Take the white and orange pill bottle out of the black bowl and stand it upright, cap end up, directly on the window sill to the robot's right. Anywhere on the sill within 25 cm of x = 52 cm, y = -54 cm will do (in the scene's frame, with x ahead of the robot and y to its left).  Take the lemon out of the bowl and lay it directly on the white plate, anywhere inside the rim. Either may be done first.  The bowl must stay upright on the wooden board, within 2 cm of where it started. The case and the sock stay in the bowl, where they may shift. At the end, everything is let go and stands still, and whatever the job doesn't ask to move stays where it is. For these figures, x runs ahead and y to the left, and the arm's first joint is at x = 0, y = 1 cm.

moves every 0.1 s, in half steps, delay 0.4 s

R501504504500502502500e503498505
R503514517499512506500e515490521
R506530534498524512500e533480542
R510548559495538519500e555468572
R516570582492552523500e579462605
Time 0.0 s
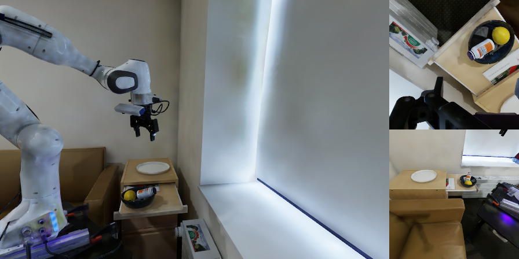C508 R446548478502597523414490550084e352462391

R522592599487564528500e599460635
R521616611484572532500e615468660
R519638615480578533500e624480678
R515658614476584534500e628498688
R508670609474586532500e626518690
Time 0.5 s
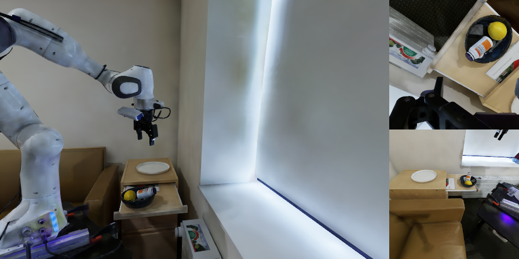C508 R445555484497598521426484565084e357460399

R499678601473584530500e618536685
R493676586471580527500e609552671
R490666571474574524500e594560652
R490646559477566518500e575562631
R492616545480554513500e556556601
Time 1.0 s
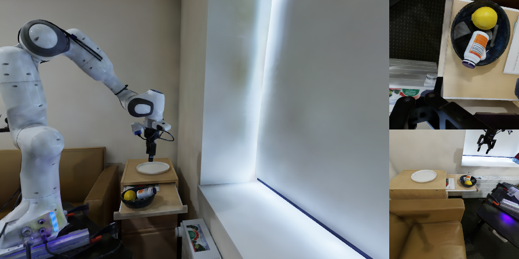C508 R444581503485598513470483594084e376457426

R496578534486538508500e537542569
R502540527493524505500e520524538
R504512521498516502500
R505496517500510500500
R504492515502508500500
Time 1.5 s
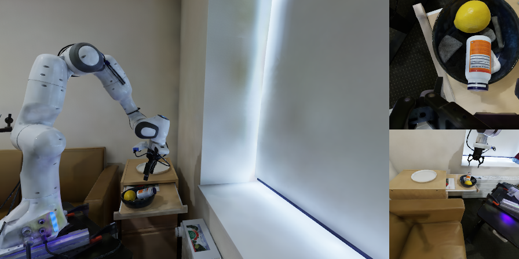C508 R440610512475597505511498599084e390466450

R502494513502506500500
R500494510
R499496508
R497496506
R497498504
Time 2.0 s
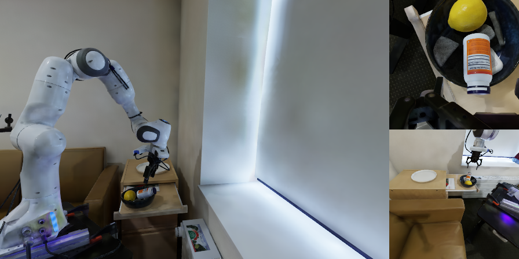C508 R440614514475597504518500598084e393468455

hold
hold
hold
hold
R495526503501496504490
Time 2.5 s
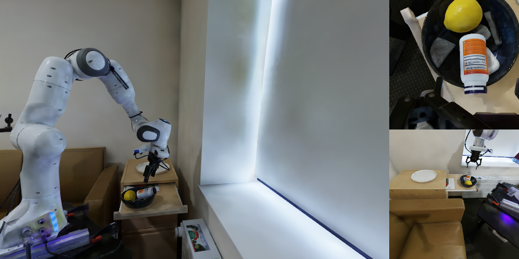C508 R440614515474597505520500598084e393469455

R490554508503494509490
R488578510502492513493
R494588509502490513500
R503584507502490511500
R507572507503490507500
R507558505504492503500
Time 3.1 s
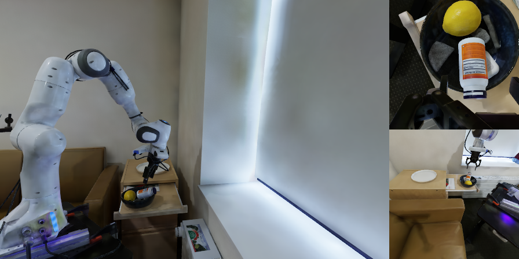C508 R438616516472596506520500598074e394470456

R507546505504494501500
R505536505504494501500
R506532503504494499500
R506528501504496499500
R508524499504496499500
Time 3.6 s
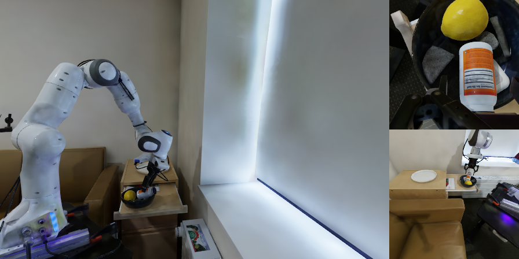C508 R436628517467594504517502598075e399477464

R506524499504496501500
R506524499504496501500
R508522499504494501500
R509518497504494499500
R511514498504494499500
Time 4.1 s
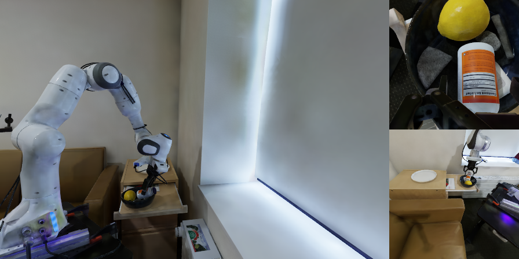C508 R435632517467594504517502598075e401479466

R509512497504496499500
R509510497
R509510497
R507508497
R504506499
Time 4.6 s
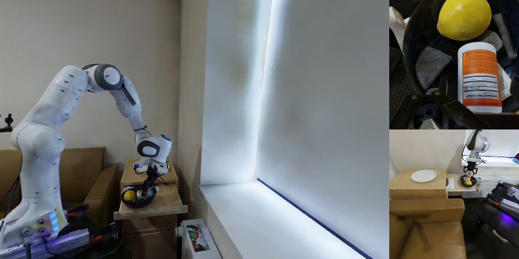C508 R435634518467594504517502599075e401480467

R502504500
hold
hold
hold
hold
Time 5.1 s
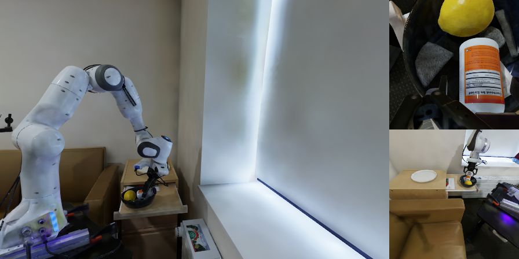C508 R436635517467594505516500599075e402481466

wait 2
R500498500500500500460
R500498500500500500460
R500498500500500500460
R500498498500500500460
R500498498500500500460
R500498498500500500460
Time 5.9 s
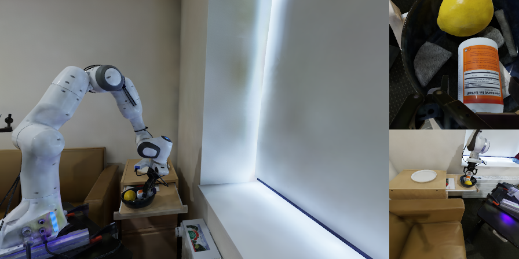C508 R436635517467594505515500599067e403481467

R502476498500500500460
R504452499500500500460
R507422497
R505394495
R502388490
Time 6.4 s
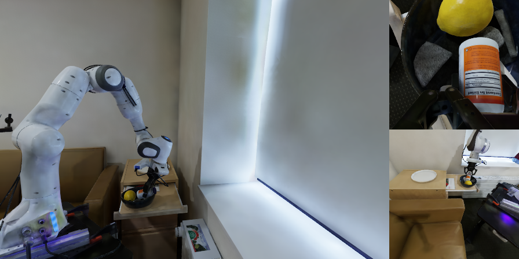C508 R436635517467594505515500599050e402481466

R496392485
R489422482494500501490
R484452477492500501490
R482476477492502501490
R484488477490502500490
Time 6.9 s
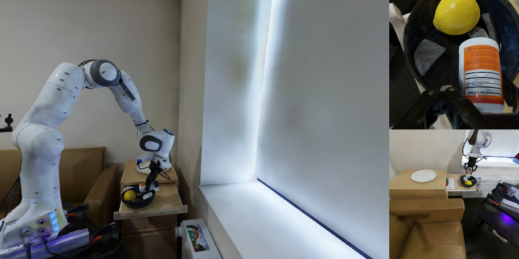C508 R439624520467594508515497599050e400476462

R485490479490502500490
R487488482492500501490
R488488486494500501490
R492488490
R497490493
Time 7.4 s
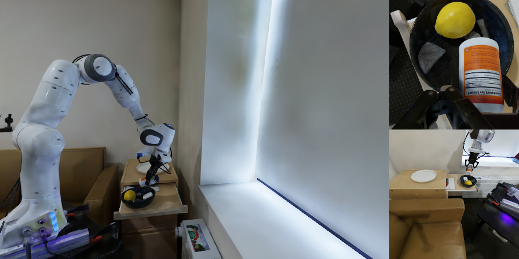C508 R439618519467594508515497599050e397472459

R499494496
hold
hold
R502504502
R502504502
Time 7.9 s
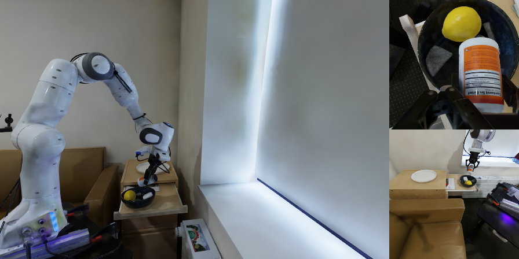C508 R438616517467594505515500599050e396471458

R502504502
R502504502
R502504502
R502504502
R502504502
R502504502
R528500493500500498490
R556498483501498496490
R581496475502496490490
R596494472502494486490
R600496471503490480490
R602498473504486474490
R600500475505484468490
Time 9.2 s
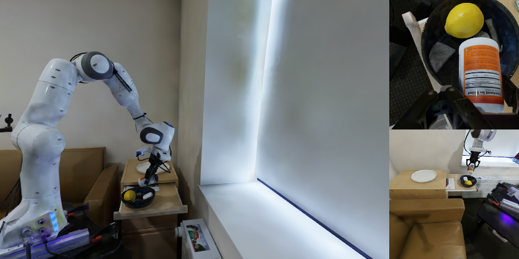C508 R440616515468595504515501599050e396471457

R598500474506484466490
R596498472506484466490
R595498468506484466490
R594498463506482466490
R594496463506482466490
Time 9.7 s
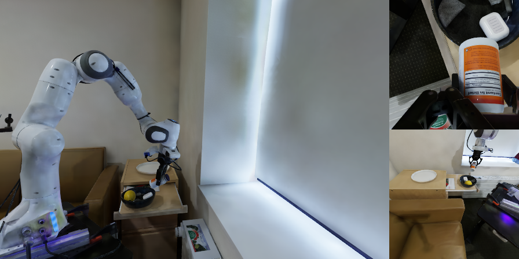C508 R456614510479598504511498599050e398471456

R594496461506482466490
R596496462504484466490
R596496462504484466490
R596498464504482466490
R596498464504482466490
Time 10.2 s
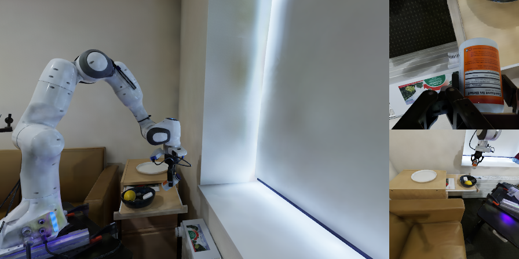C508 R475612504502600506501494600050e399471455

R596498462502482466490
R596498464502482466490
R595498466502482466490
R595498468502482464490
R597496468502482464490
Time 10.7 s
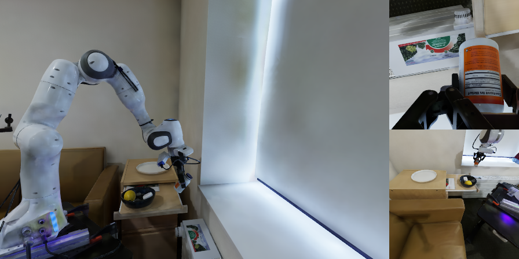C508 R493610498522597510492491599050e402472454

R599496468502482464490
R601496469502484466490
R605496469502484466490
R606496472502484464490
R606496472502482464490
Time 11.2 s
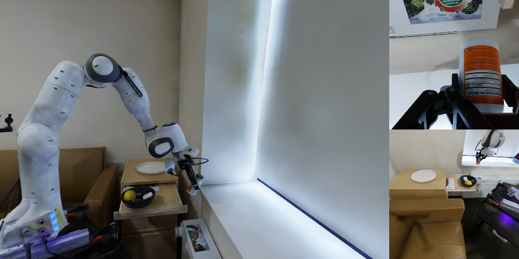C508 R509609491541590514482492598050e409476452

R606496472502482464490
R608496472504484466490
R608496472503486468490
R608496472503488472490
R608496474502490476490
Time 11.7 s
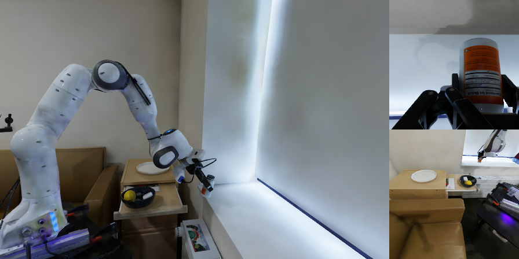C508 R525607485557580520472496596050e419481446

R606506476501492482490
R603516477500494486490
R580518485500496490490
R561534490501496494490
R545542496
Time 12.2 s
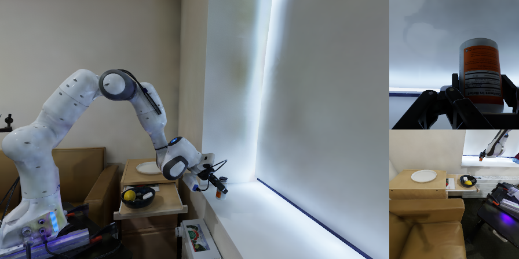C508 R542606479566571525466498594050e430490439

R537546498
R533542496
R527536497
R523528498
R519522497499498494490
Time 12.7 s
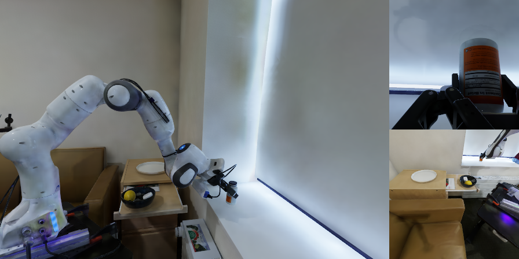C508 R552610476568568526465499594050e436498435

R517518497499498494490
R515518496499498494490
R515518496499498494490
R515514496499498494490
R515508496499498492490
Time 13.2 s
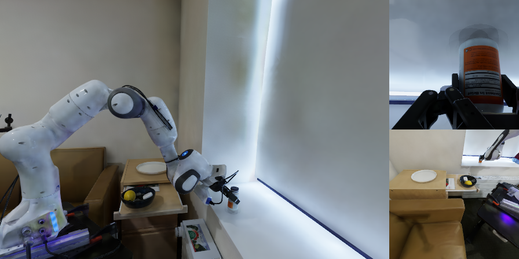C508 R554617475568569526465498594050e439503435

R513506496499498494490
R511506496499498494490
R511506496497498493490
R509506495497498493490
R509506495
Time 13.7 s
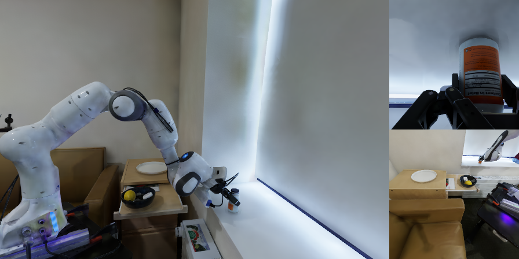C508 R555619476568569527465498594050e440506435

R507506495
R505506495
R501506494
R499506496
R496506497
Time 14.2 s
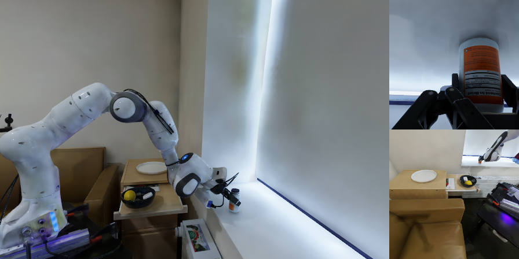C508 R556619476569567527464500593050e441507436

R496506499
R496506499
R496506499
R496506499
R496506499
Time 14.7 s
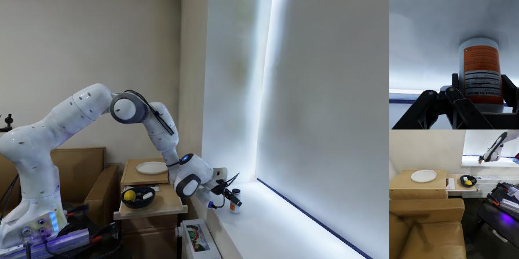C508 R557619475570566527464500593050e441508436

R496506499
R496506499
R496502499500500502535
R496500499500500502535
R496500499500500502535
R500490502500498500527
R484458497502498498518
R469430491502498498510
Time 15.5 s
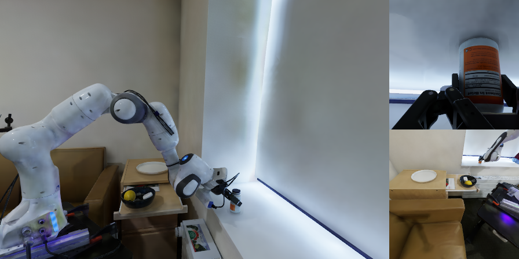C508 R556620475570567526464500593054e441508436

R444404482
R424384473
R414382471
R412386471
R428414480
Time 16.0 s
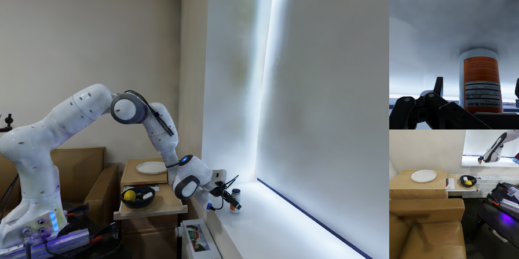C508 R555622474569568526464500593084e441508436

R445438489
R462458497
R475470502
R483472503
R487470504
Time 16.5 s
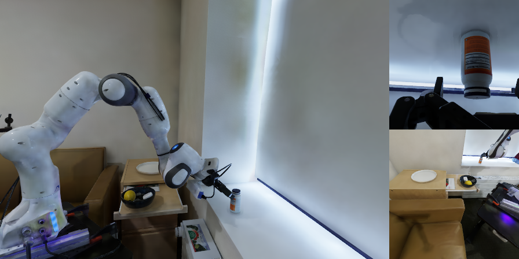C508 R545607470569568525465501594084e434492433

R489472502
R491478503
R496488501
R497496504
hold
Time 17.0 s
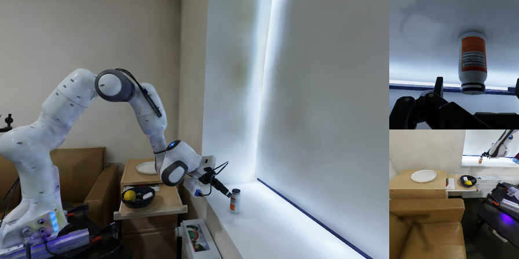C508 R542605469569568526463501593084e431489432

R502504502
R504504501
R504504501
R504504501
R504504501
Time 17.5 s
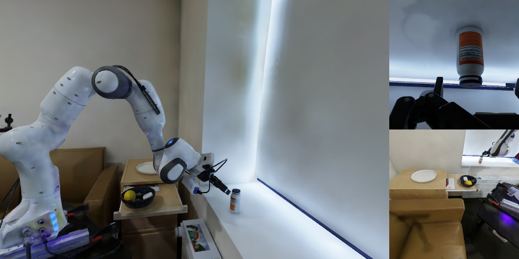C508 R541602469569567527464500593084e430487431

R504504501
R504504501
R504504501
R496506511500500502500e500502510
R472514546503500509500e492494523
R433524594506500521500e477484541
R382536644510500536500e459470560
R329540682512502551500e436454574
R274538694508504560500e411438582
R321516630502504545500e421442555
R295514607494508546500e408436549
R262520587487512551500e395432543
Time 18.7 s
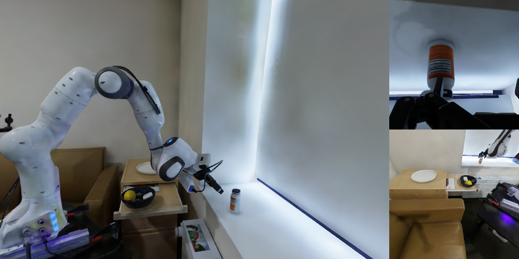C508 R532607484561573531463491592084e428486436

R203526585480514557500e377428544
R264512561484510544500e398440529
R250504538479512541500e391440518
R248504503473516540500e389442505
R230506478467518539500e385442496
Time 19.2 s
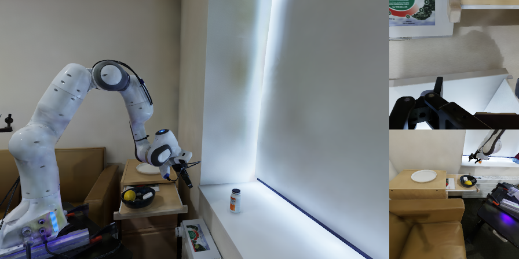C508 R492616515534588532470478593084e416479449

R234500464464516532500e386446489
R265492449465516524500e398450480
R321486443471514517500e415458473
R385482448480512511500e440468471
R442482462489508506500e464478475
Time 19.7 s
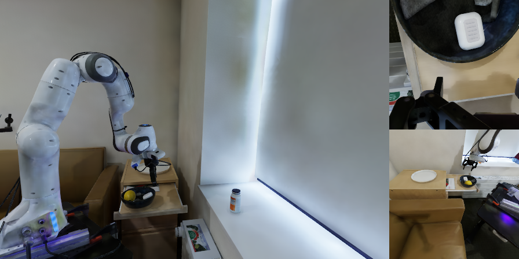C508 R443621525509598516482486597084e398471455

R476484474493506503500
R491486484496506501500
R494488489
R493488491
R493488491
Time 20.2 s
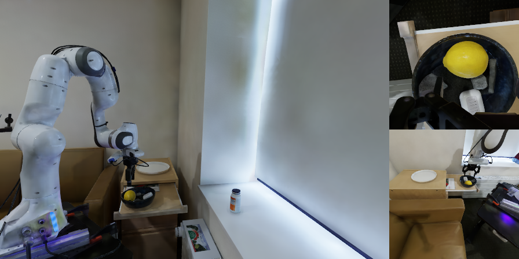C508 R415622519501600502487499599084e386466454

R493488493
R495490495
R494494497
hold
hold
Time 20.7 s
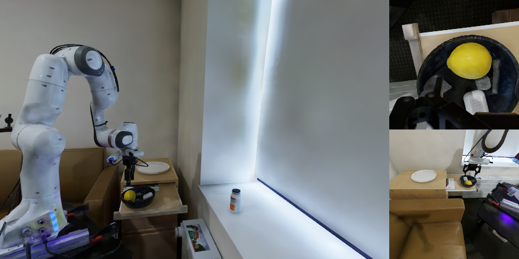C508 R414621517500600500489500599084e386465453

hold
hold
hold
hold
hold
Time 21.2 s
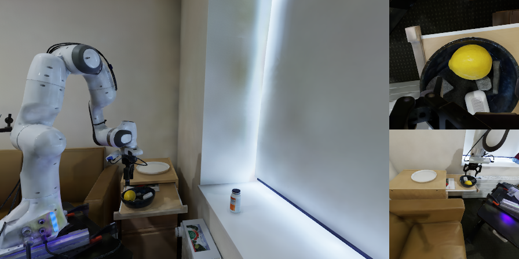C508 R413620517500600500490500599084e384465452

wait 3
R500530500
R500560498
R500582498
R502592500
R504586503
R505574509
R508560514
R507548515
R507540515
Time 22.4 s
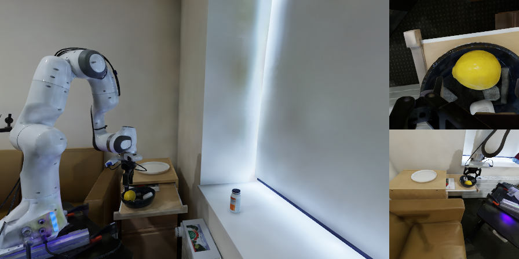C508 R412628515500600499491501600084e387468458

R507536515
R508534514
R506528513
R506526513
R504528511
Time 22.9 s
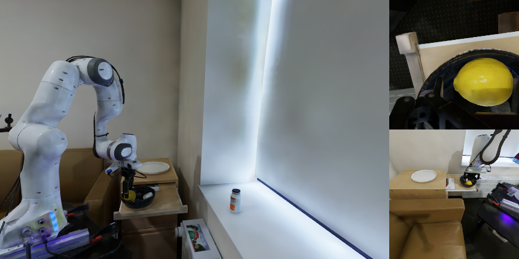C508 R412637514499600499491501600084e391474465

R503526509
R503522509
R503518507
R505516507
R505514507
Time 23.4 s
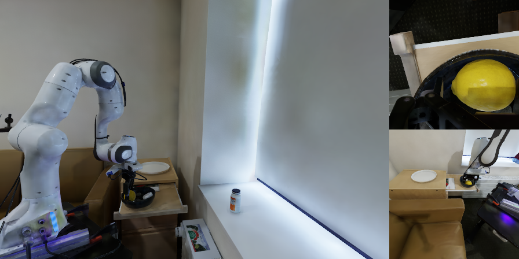C508 R413640515500600499491501600084e392476467

R503514505
R503510505
R501504504
R501500504
R501496504
